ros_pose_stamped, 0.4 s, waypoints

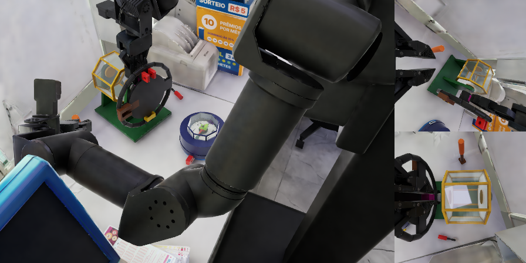R 465 -9 183, 5 7 -100, -28 -96 -8, 14. L 520 192 160, 29 -71 -64, -93 -38 0, 22. Camera -21 596 847, 27 -58 -77, -90 -43 0
right_pose: {position: {x: 0.4648, y: -0.0087, z: 0.1826}, orientation: {x: -0.989, y: 0.142, z: -0.020, w: 0.037}}
right_gripper: {position: 0.0138}
left_pose: {position: {x: 0.5202, y: 0.1924, z: 0.1600}, orientation: {x: 0.752, y: -0.506, z: 0.351, w: 0.234}}
left_gripper: {position: 0.0220}

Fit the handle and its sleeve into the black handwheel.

right_pose: {position: {x: 0.4646, y: -0.0087, z: 0.1827}, orientation: {x: -0.989, y: 0.142, z: -0.019, w: 0.037}}
right_gripper: {position: 0.0256}
left_pose: {position: {x: 0.5333, y: 0.1857, z: 0.1229}, orientation: {x: 0.815, y: -0.398, z: 0.379, w: 0.183}}
left_gripper: {position: 0.0399}
